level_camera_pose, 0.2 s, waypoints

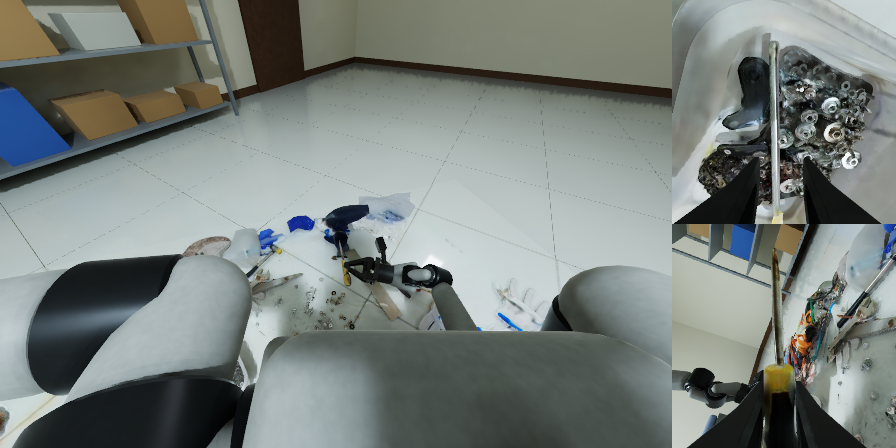R 36 556 363, -98 -3 21, 5 94 35, 19. L -340 668 108, 10 99 0, 89 -9 -45, 26. Base. Camera 759, 0 71 70, 100 0 0
R509639341402497521505594535019 L415667277510599500589491455026 B500500500

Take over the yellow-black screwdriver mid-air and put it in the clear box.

R509639341402497521505593535000 L417657279510599502589492456027
